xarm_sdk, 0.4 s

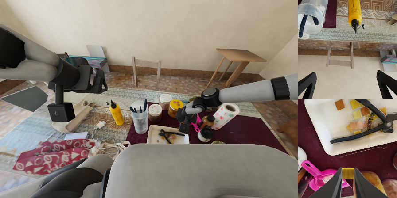R 350 -142 139, -1 1 -100, 41 91 0, 17. L 314 254 443, 55 -5 -84, 5 100 -3, 89. Base. Camera 63 59 649, 69 0 -72, 1 -100 0
right.set_servo_cartesian([350.5, -142.3, 139.0, 179.9, -0.6, 156.0])
right.set_gripper_position(162)
left.set_servo_cartesian([313.8, 253.6, 442.8, -178.2, 33.2, 177.9])
left.set_gripper_position(844)
base.move(0.0, 0.0, 0.0)

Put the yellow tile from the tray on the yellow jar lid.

right.set_servo_cartesian([419.6, -142.3, 169.8, 180.1, 0.0, 165.3])
right.set_gripper_position(120)
left.set_servo_cartesian([313.8, 253.7, 442.5, -178.2, 33.3, 178.0])
base.move(0.0, -0.1, 0.0)
